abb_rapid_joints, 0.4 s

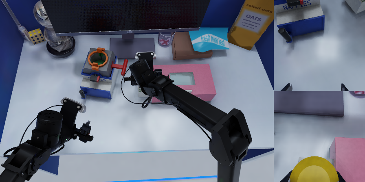R joints 38 114 90 -25 26 27, 470 -58 112, 71 -1 -71, -1 -100 0, 50. L joints -22 53 44 -35 1 2, 263 184 160, 64 -32 -70, -45 -89 0, 59. Camera 7 20 851, 46 -5 -89, -6 -100 2
T_ROB_R: MoveAbsJ [37.5,113.7,89.8,-24.6,26.0,26.6], vmax, fine, tool0;
T_ROB_R: g_MoveTo 49.8;
T_ROB_L: MoveAbsJ [-22.1,53.0,44.1,-34.7,1.0,2.1], vmax, fine, tool0;
T_ROB_L: g_MoveTo 59.2;

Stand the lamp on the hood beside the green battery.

T_ROB_R: MoveAbsJ [37.5,114.1,89.5,-24.1,25.9,26.6], vmax, fine, tool0;
T_ROB_R: g_MoveTo 39.7;
T_ROB_L: g_MoveTo 60.4;
